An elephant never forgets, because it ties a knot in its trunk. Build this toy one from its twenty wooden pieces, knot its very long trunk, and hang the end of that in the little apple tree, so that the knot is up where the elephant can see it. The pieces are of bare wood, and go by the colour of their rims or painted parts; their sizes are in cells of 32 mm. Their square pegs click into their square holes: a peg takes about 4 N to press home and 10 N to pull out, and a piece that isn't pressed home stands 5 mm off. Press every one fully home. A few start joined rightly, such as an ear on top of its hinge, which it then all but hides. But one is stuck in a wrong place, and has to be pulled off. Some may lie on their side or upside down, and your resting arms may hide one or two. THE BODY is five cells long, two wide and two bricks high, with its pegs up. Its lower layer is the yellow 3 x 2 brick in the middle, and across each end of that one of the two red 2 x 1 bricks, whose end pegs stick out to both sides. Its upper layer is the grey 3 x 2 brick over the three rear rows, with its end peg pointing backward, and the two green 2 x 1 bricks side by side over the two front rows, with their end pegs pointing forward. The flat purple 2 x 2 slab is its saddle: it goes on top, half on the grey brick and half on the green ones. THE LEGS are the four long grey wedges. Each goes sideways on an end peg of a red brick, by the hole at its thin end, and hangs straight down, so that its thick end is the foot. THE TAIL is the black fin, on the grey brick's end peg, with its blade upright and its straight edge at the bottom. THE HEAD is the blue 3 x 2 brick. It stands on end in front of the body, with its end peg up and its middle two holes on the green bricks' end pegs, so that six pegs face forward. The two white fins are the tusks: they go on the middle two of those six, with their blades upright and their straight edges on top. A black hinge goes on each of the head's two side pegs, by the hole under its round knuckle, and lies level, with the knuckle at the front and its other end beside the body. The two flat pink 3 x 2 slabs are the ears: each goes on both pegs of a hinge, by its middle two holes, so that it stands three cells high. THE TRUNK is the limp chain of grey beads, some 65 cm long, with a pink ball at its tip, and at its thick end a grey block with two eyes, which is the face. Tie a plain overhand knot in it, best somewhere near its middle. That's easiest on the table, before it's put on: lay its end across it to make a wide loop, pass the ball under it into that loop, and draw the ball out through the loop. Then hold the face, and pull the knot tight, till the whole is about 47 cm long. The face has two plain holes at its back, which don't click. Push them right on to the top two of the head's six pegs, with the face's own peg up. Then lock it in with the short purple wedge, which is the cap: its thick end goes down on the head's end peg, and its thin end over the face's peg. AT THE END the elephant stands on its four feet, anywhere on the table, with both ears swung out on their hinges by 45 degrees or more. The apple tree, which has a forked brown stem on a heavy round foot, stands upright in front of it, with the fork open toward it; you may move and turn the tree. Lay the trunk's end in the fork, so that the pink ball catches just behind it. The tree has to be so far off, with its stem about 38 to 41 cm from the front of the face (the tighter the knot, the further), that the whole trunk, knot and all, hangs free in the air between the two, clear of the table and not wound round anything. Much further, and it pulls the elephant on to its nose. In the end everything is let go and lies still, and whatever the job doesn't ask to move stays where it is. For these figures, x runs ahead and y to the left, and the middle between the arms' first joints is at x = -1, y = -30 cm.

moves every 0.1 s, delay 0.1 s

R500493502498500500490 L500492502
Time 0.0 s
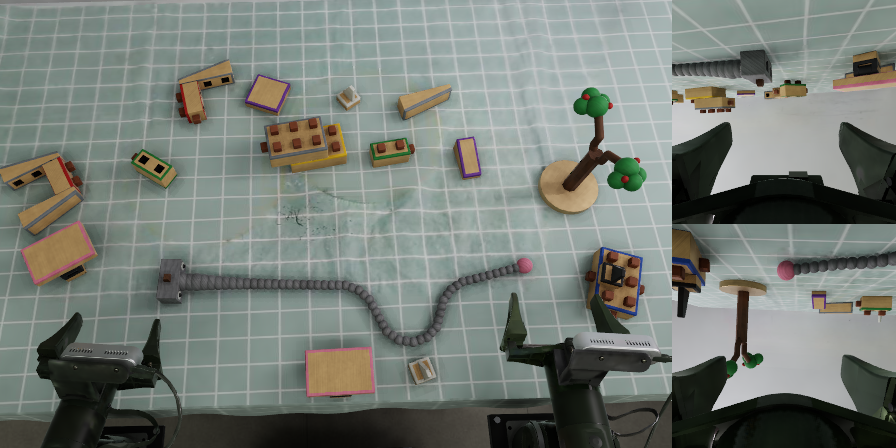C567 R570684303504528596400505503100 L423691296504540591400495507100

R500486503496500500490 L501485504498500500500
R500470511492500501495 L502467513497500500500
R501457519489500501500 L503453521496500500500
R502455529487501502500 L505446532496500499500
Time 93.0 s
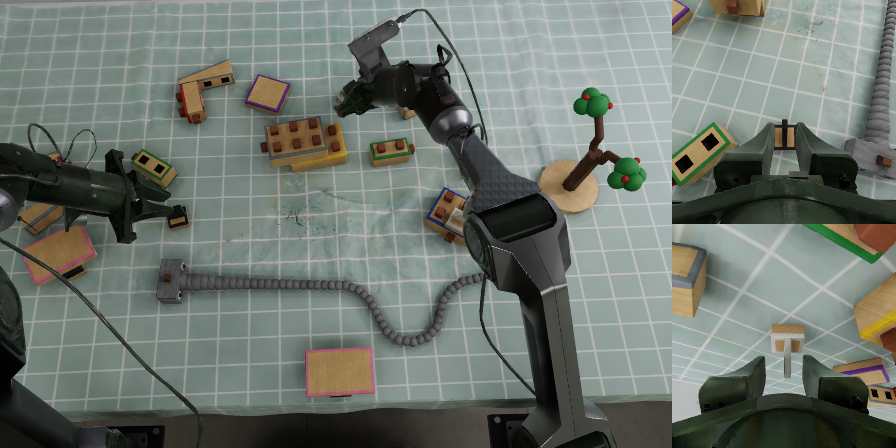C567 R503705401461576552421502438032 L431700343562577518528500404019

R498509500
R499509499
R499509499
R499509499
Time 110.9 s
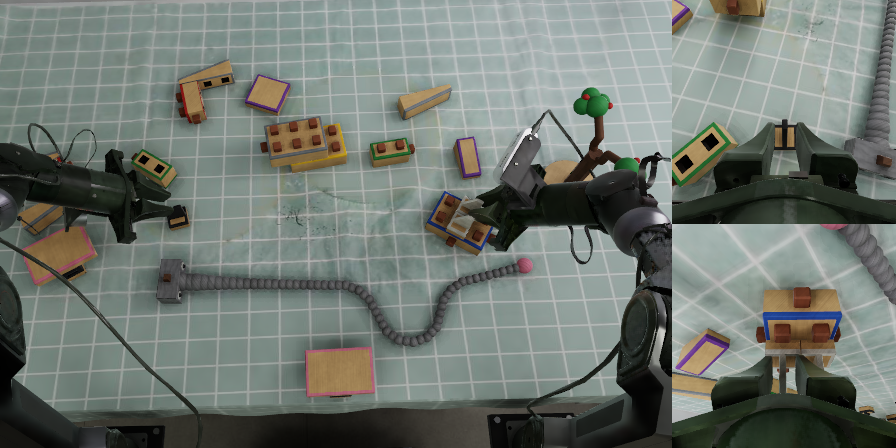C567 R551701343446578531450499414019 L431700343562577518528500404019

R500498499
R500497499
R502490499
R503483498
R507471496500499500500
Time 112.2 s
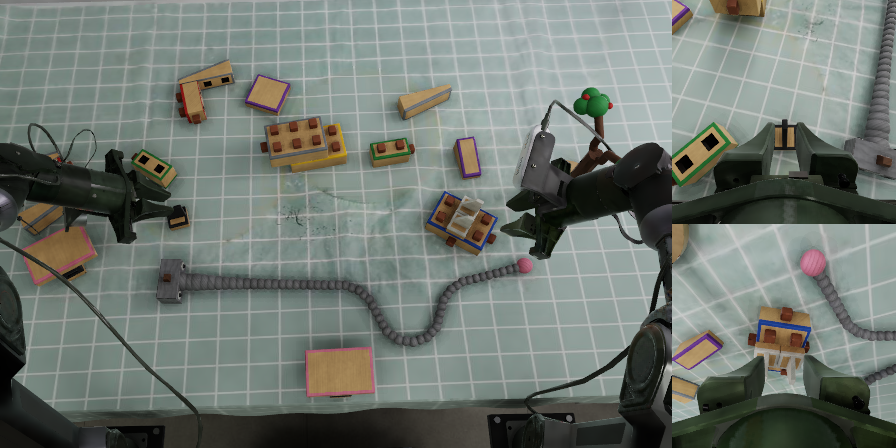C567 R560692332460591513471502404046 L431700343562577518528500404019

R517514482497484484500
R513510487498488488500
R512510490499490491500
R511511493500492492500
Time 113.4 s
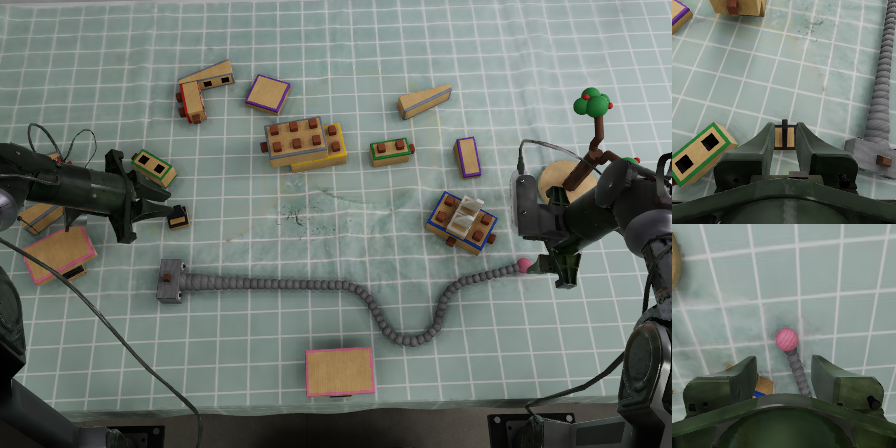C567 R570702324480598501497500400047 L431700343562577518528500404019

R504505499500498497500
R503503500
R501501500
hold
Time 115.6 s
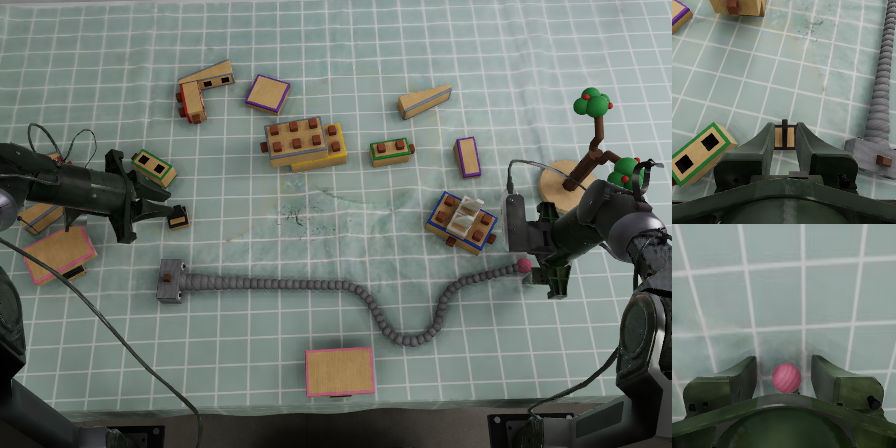C567 R572714323485599501499501400047 L431700343562577518528500404019

R498498500
R498498500
R498498500500499502460
R498498500500499502460
R498498500499499501469
R498498500499500501477
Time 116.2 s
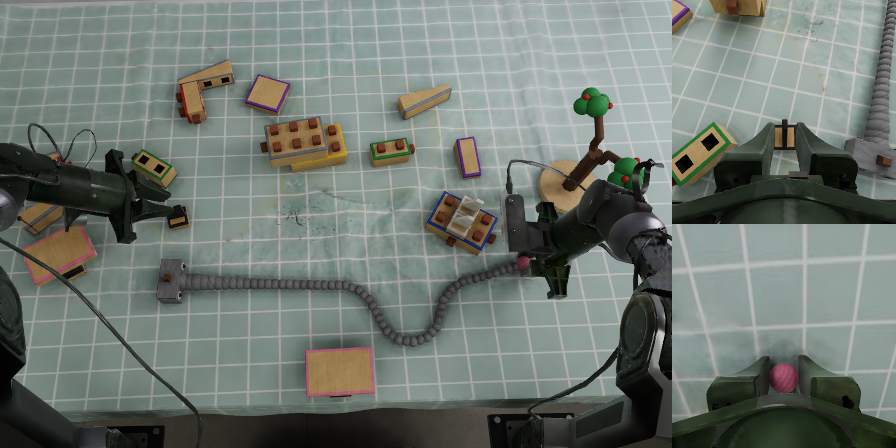C567 R571714323484599501500501400024 L431700343562577518528500404019

R498498500499500501477
R499498501500500501477
R498496501
R496494501
R490486501
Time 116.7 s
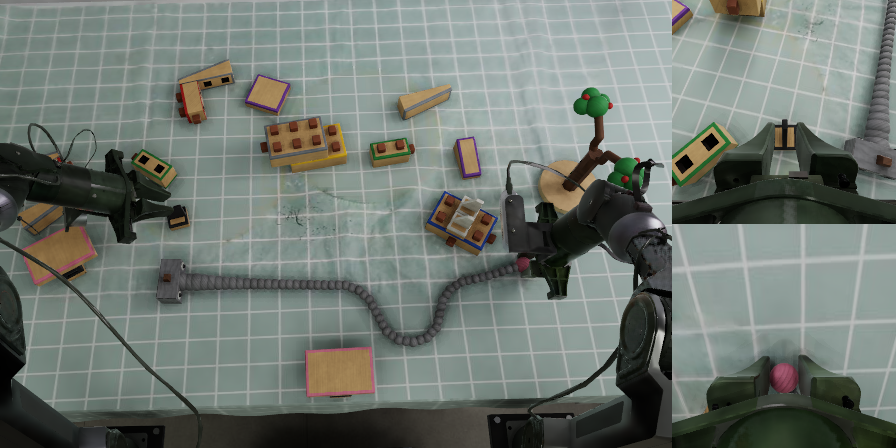C567 R571714323484599500500500400024 L431700343562577518528500404019

R484479501
R478469501
R474462501
R482471501
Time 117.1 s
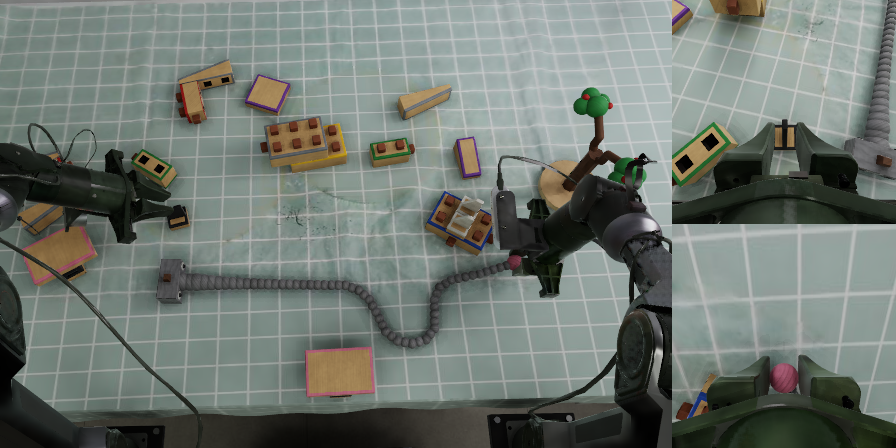C567 R565709322483599500500500400024 L431700343562577518528500404019

R492483501
R499492501
R501494502
R501494503
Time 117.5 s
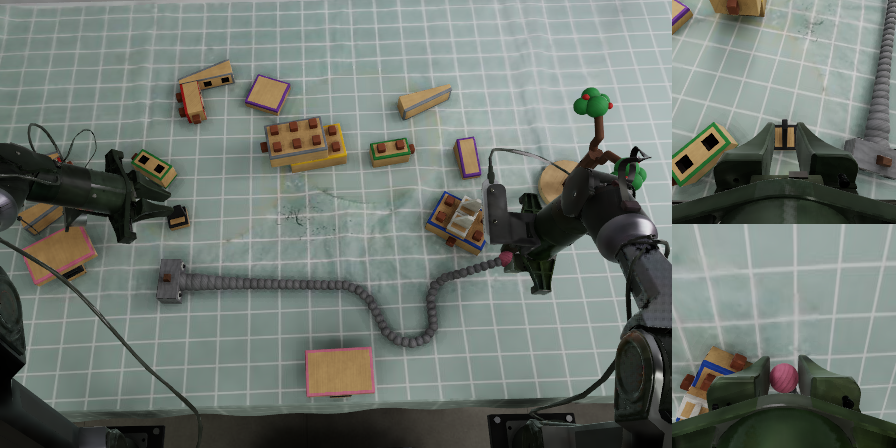C567 R562704322483598499500499400024 L431700343562577518528500404019

R501494503
R501494503
R501494503
R501494503
R500495502
R500497501
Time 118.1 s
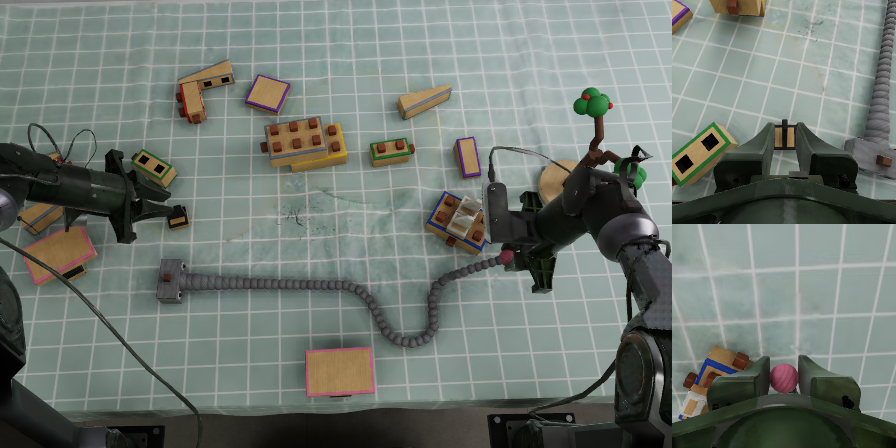C567 R562703322483599500500500400024 L431700343562577518528500404019

hold
R490486500502501500490
R479473499504501501490
R472463499507501502490
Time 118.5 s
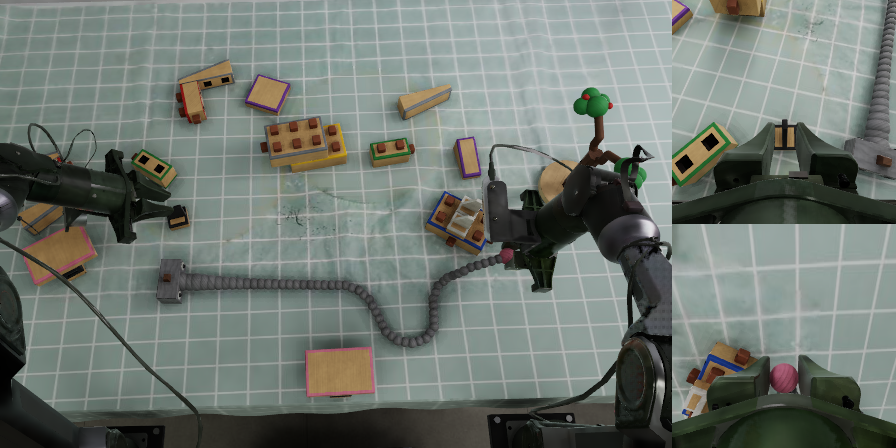C567 R561701322483599502500502400024 L431700343562577518528500404019

R469461498510501503490
R468461498511501504490
R467461499512502506490
R467460499513502507490
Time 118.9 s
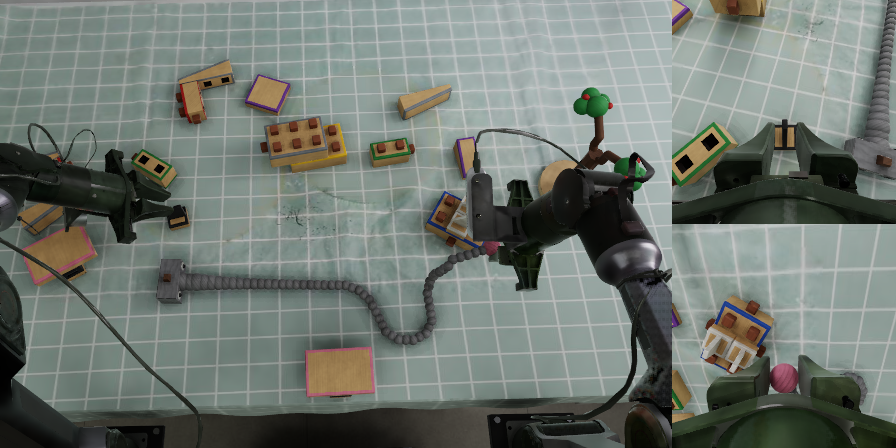C567 R550687321480597514500514401024 L431700343562577518528500404019

R466460499513502508490
R466459499512502510490
R466459499511502511490
R466459500510501511490
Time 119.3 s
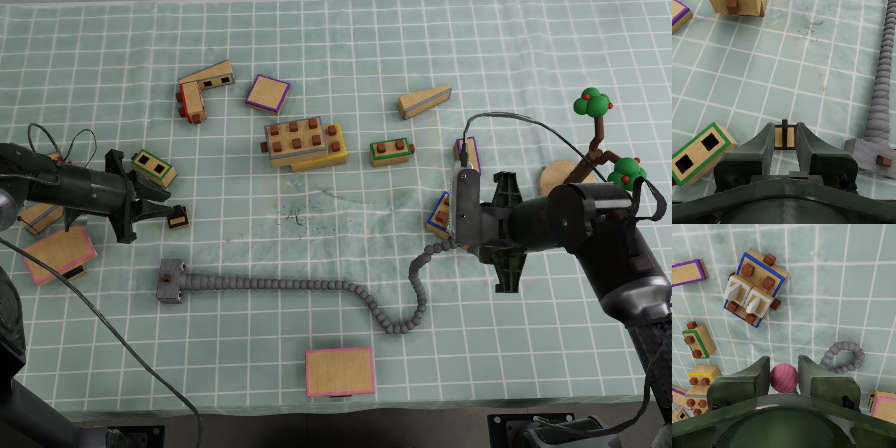C567 R541675320474593526498526403024 L431700343562577518528500404019

R466458499509501511490
R466458499508501511490
R466458499507501512490
R465458498507501513490
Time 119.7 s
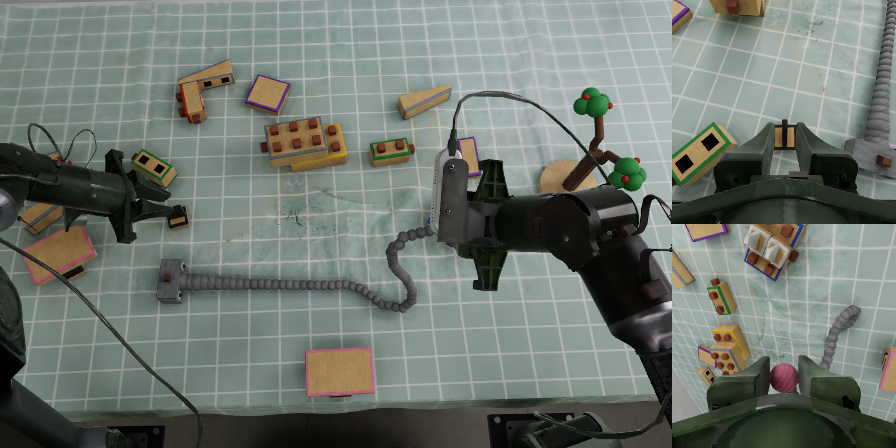C567 R530662320464587535495535407024 L431700343562577518528500404019

R465458498506501513490
R466457498506501513490
R466456499505501513490
R466456499505501513490
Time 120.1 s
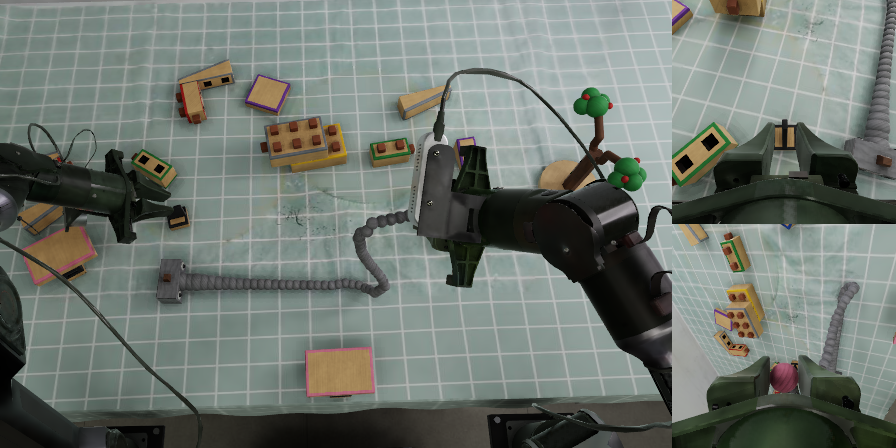C567 R520649318454579540490540409024 L431700343562577518528500404019

R466457499504500513490
R467460500503500513490
R467462502502500512490
R468464502501501511490
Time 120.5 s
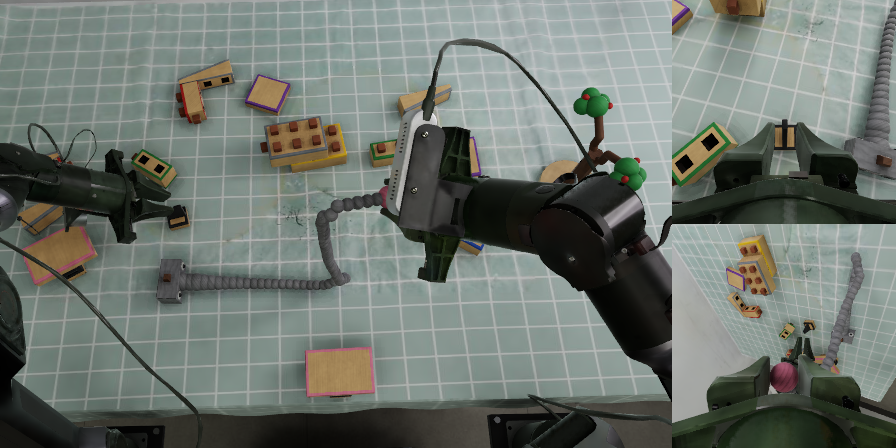C567 R509634316443570543485543411024 L431700343562577518528500404019

R470465502501501511490
R484481505500502506490
R496496508500502502490
R508514514499503497490
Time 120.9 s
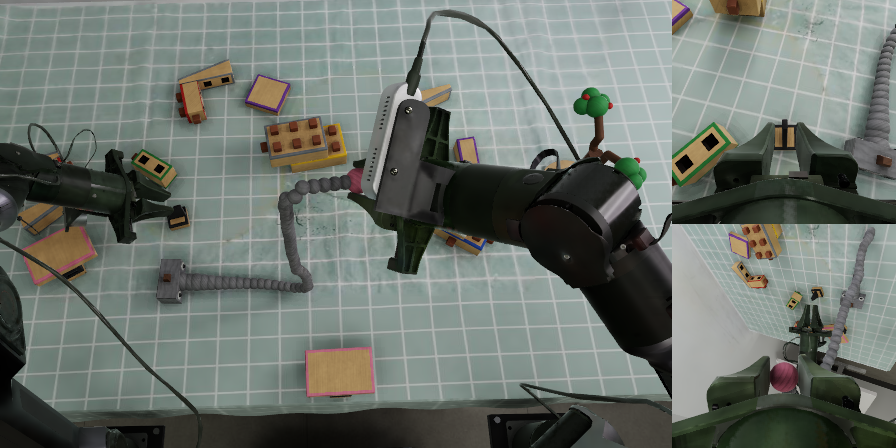C567 R502625315437564544481542411024 L431700343562577518528500404019

R516526520498504494490
R514526518498503494490
R511528522498503493490
R508530527497502493490
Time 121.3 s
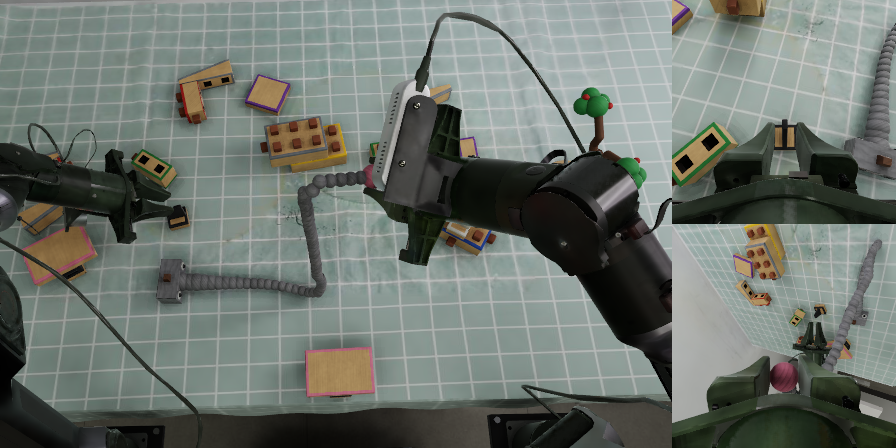C567 R506630320442568545480542411024 L431700343562577518528500404019

R506526525497502494490
R501529528496502494490
R497531530495502494490
R497526526496502495490
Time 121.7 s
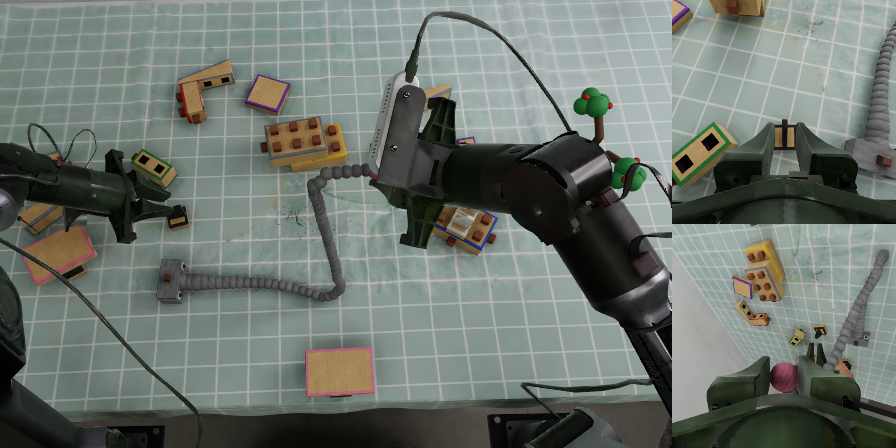C567 R508639326448574543481539410024 L431700343562577518528500404019

R491525526496502496490
R485525527496501496490
R485520523497501498490
R480523519496501498490
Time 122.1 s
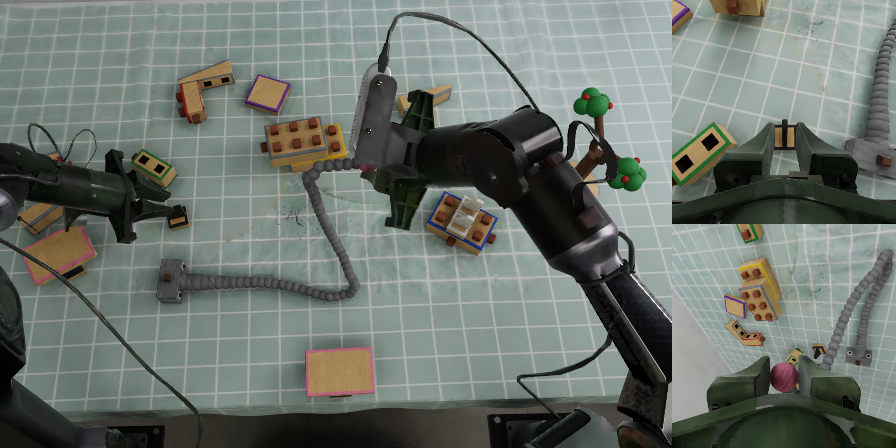C567 R505648333454580538483534408024 L431700343562577518528500404019

R475525516495501498490
R477520514496501499490
R475522512495502499490
R472525511495502499490
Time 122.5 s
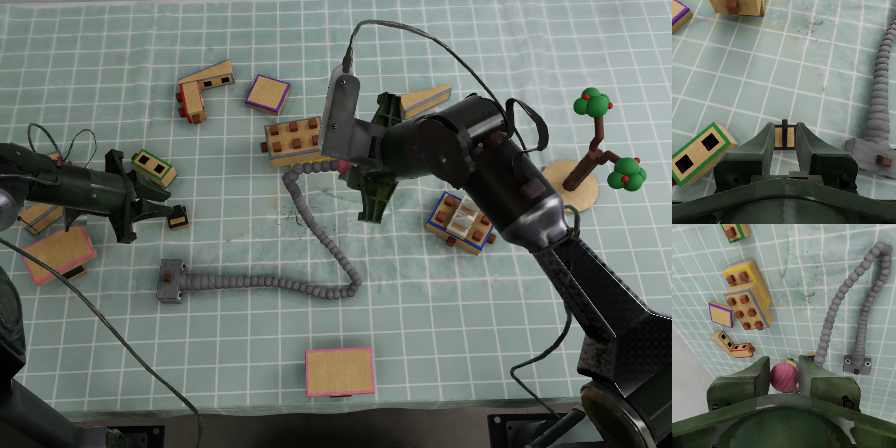C567 R499656336458585532484528405024 L431700343562577518528500404019

R476521509496502499490
R474524508496501499490
R471525508496501499490
R476521508497501500490
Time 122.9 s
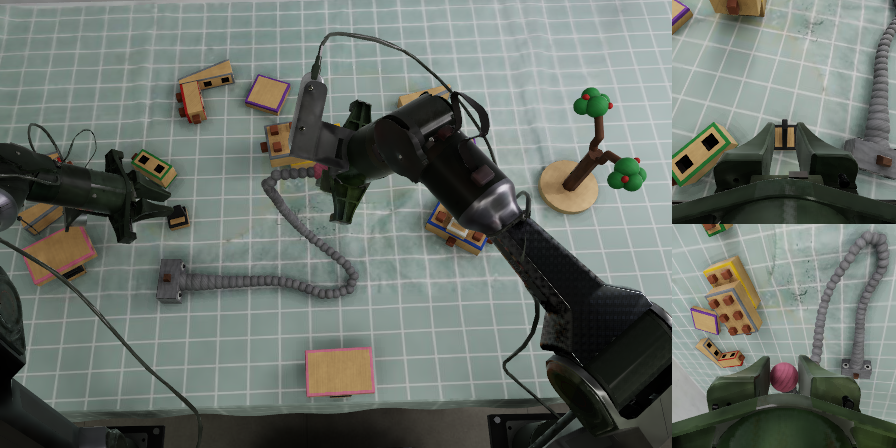C567 R491664337460588527484522404024 L431700343562577518528500404019

R474524506497501499490
R471526506497502499490
R475521507497502500490
R474524502497501500490
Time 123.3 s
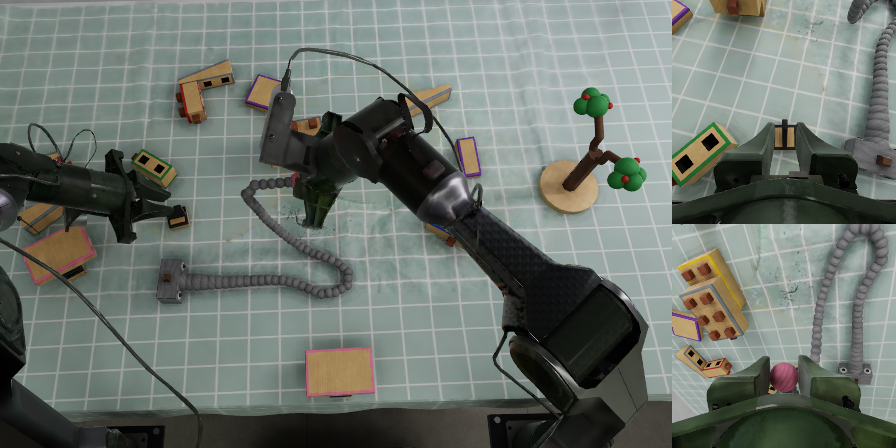C567 R483672338463590522484517403024 L431700343562577518528500404019

R472526497496501499490
R477522498497501499490
R478525491496501498490
R481527486496501497490
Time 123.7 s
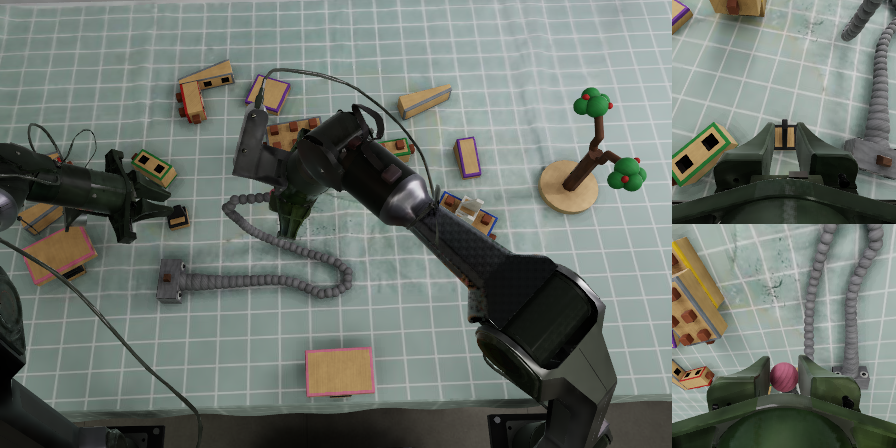C567 R475681335466593517484512402024 L431700343562577518528500404019

R485523488497501497490
R488526483496501496490
R490531479494501495490
R494528482495502495490
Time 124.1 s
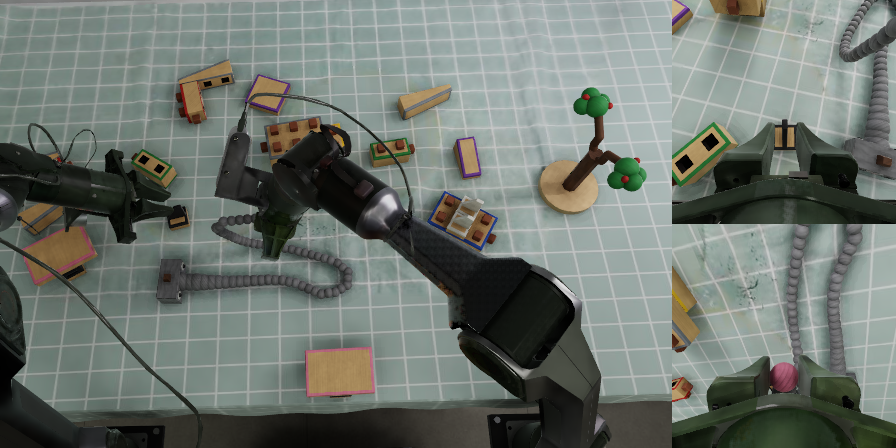C567 R472686330470594513484509402024 L431700343562577518528500404019

R495531479494501494490
R496533476494501493490
R497529480495501494490
R498532478496501495490
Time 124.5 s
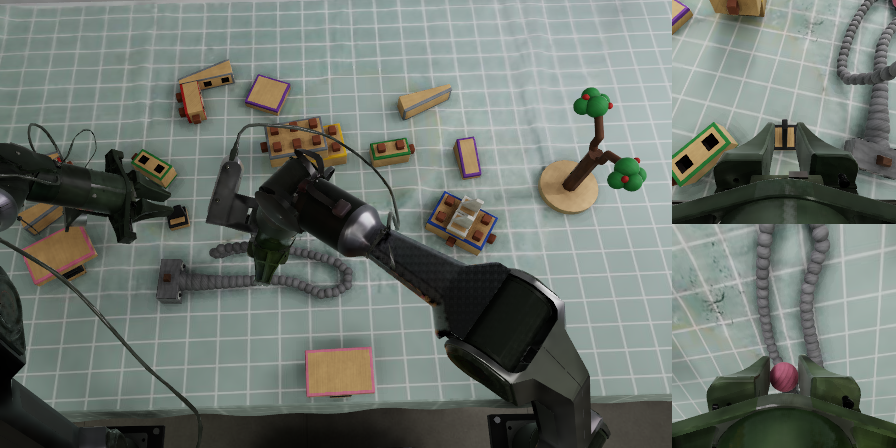C567 R470694322476597508483504401024 L431700343562577518528500404020

R500534475496501495490
R500530480497501496490
R502529481498501497490
R505529483
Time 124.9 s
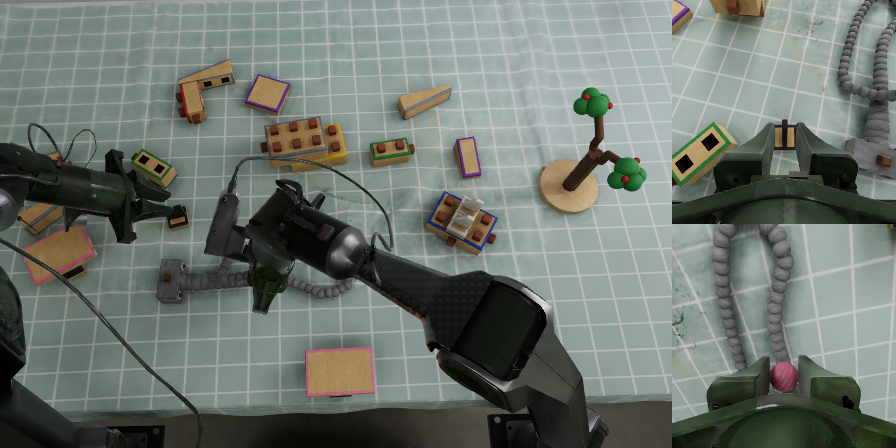C567 R471702314482598504483500401024 L431700343562577518528500404020

R506527485
R507521488
R507514491
R507511493
